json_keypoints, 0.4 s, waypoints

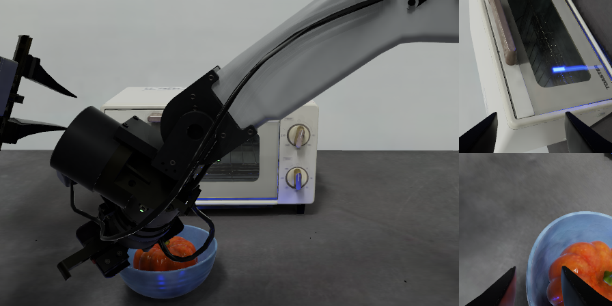R 153 147 81, 67 35 -66, 63 -73 26, 28. L 326 258 210, 56 -74 -38, -24 29 -93, 45. Camera -343 30 339, 96 -2 -28, -2 -100 0
{"right": {"points": [72.8, 105.0, 159.8, 137.9, 164.2, 74.8, 168.5, 128.9, 87.3]}, "left": {"points": [258.4, 347.0, 255.8, 317.9, 267.9, 180.5, 333.2, 248.9, 240.4]}}

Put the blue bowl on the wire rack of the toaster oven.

{"right": {"points": [86.7, 113.0, 126.9, 150.8, 172.9, 41.5, 181.8, 138.0, 54.0]}, "left": {"points": [258.1, 346.7, 256.3, 317.6, 267.6, 181.0, 332.9, 248.6, 240.9]}}
